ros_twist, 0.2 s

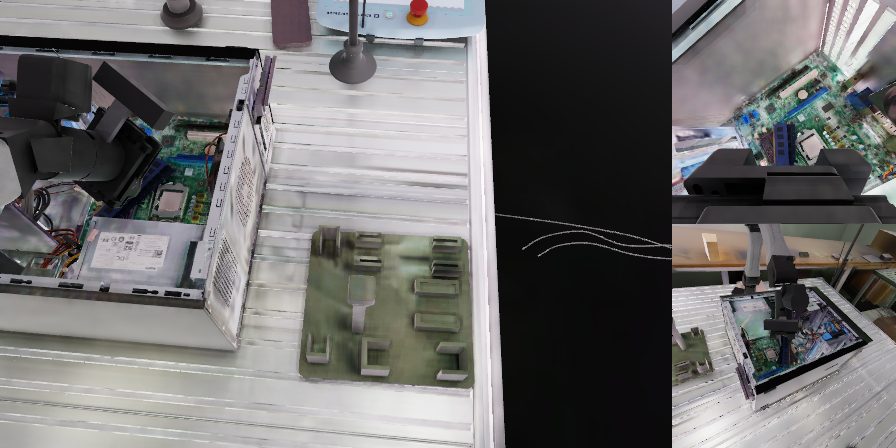R 348 231 68, 49 22 -85, 4 -97 -23, 28. Camera 255 -239 676, 34 30 -89, 64 -77 -2

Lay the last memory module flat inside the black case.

twist: {linear: {x: -0.001, y: 0.008, z: 0.124}, angular: {x: -0.17, y: 0.00, z: 0.00}}
gripper: {position: 0.029}
